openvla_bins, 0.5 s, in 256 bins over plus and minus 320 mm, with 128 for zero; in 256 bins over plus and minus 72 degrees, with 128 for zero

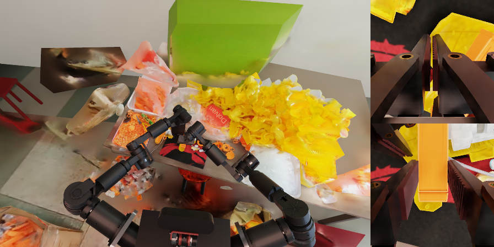R -10 134 1386, -7 18 98, 98 19 4, 31. L -52 116 1440, -2 55 83, 95 -24 19, 2. Camera 1295, 2 -55 -84

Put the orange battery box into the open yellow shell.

127 130 130 128 129 130 126 128 128 128 128 128 128 0
